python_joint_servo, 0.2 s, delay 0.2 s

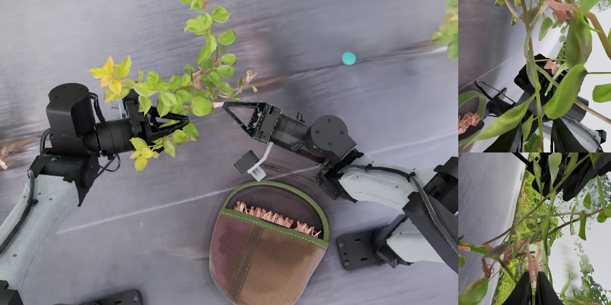R joints 30 94 24 69 -22 -103, 322 -52 148, 62 78 -3, -16 16 97, 7. L joints -19 97 52 6 65 -75, 310 41 157, 1 -96 -26, 37 -24 90, 23. Camera 135 -2 828, 16 -4 -99, -24 -97 0
right.servo_j([0.524, 1.641, 0.412, 1.202, -0.379, -1.803])
right.gripper.move(0.007)
left.servo_j([-0.339, 1.694, 0.911, 0.104, 1.136, -1.316])
left.gripper.move(0.023)

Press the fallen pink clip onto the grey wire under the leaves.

right.servo_j([0.568, 1.713, 0.496, 1.191, -0.334, -1.800])
right.gripper.move(0.000)
left.servo_j([-0.320, 1.676, 0.978, 0.018, 1.139, -1.267])
left.gripper.move(0.019)
